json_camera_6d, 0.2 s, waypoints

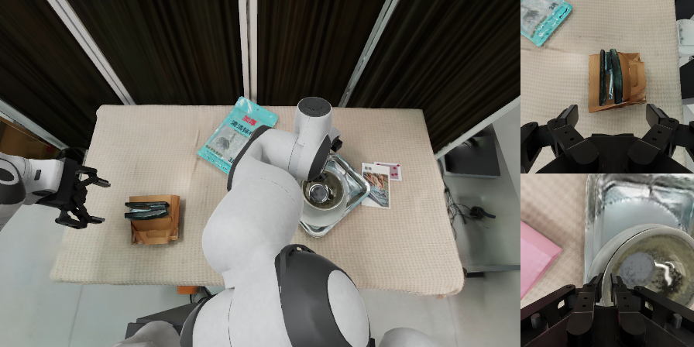R 151 10 886, 11 47 88, 67 62 -41, 10. L -399 73 713, 41 32 85, 4 93 -37, 85. Camera 877, 1 -37 -93
{"right": {"position": [0.151, 0.010, 0.886], "rotation": [0.733, -0.632, 0.251, 0.672, 0.616, -0.411], "gripper": 0.010}, "left": {"position": [-0.399, 0.073, 0.713], "rotation": [0.909, -0.191, -0.369, 0.044, 0.928, -0.370], "gripper": 0.085}}

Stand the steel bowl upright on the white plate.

{"right": {"position": [0.149, 0.021, 0.882], "rotation": [0.747, -0.617, 0.250, 0.659, 0.632, -0.408], "gripper": 0.040}, "left": {"position": [-0.399, 0.074, 0.713], "rotation": [0.908, -0.193, -0.372, 0.046, 0.928, -0.370], "gripper": 0.085}}
